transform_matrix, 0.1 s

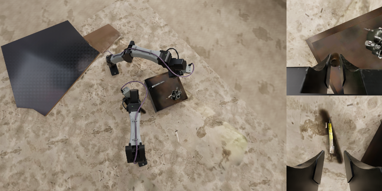R 77 -10 121, -13 47 -87, 95 31 2, 46. L 447 70 185, 53 -25 -81, -38 -92 3, 19. Camera 106 -180 1070, 7 20 -98, 95 -32 0
right matrix: -0.280 0.951 -0.134 0.077 0.828 0.310 0.467 -0.010 0.486 0.019 -0.874 0.121; gripper: 0.046
left matrix: 0.758 -0.380 0.531 0.447 -0.290 -0.924 -0.247 0.070 0.585 0.033 -0.811 0.185; gripper: 0.019

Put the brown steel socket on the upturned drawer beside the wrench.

right matrix: -0.292 0.941 -0.169 0.069 0.825 0.337 0.453 -0.014 0.484 -0.008 -0.875 0.114; gripper: 0.045
left matrix: 0.820 -0.356 0.449 0.445 -0.316 -0.934 -0.164 0.080 0.478 -0.008 -0.878 0.130; gripper: 0.000
